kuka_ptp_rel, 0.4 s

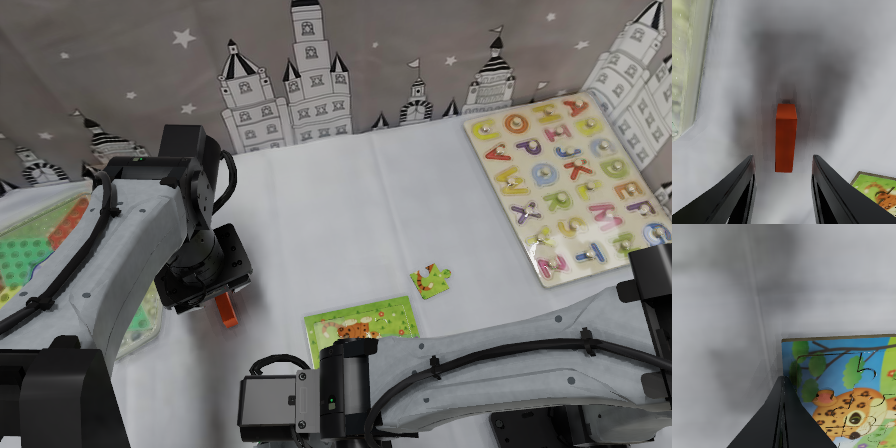R joints 76 97 55 -49 0 -10, 63 34 21, 0 -1 -100, 100 -7 0, 0. L joints -16 92 59 -59 0 -27, 253 159 60, -2 1 -100, 20 -98 -1, 41. Camera 7 67 684, 43 -11 -90, -25 -97 0

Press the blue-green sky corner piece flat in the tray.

R: PTP_REL {A1 0.05, A2 0.10, A3 -0.09, A4 0.09, A5 -0.26, A6 0.03}
R: GRIP(15.0)
L: GRIP(40.0)
